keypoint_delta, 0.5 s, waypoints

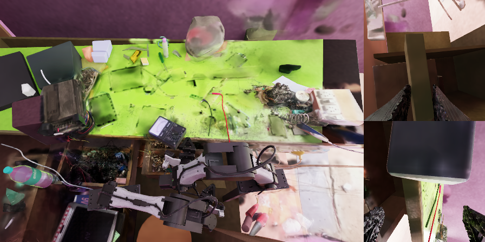R 9 820 297, 6 30 95, 5 -95 30, 93. L 131 997 140, 52 31 79, -17 95 -26, 28. Camera 839, -2 89 46, 100 2 0

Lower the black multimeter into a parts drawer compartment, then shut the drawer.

R499496501505492507496480498 L498502500505471509495525494
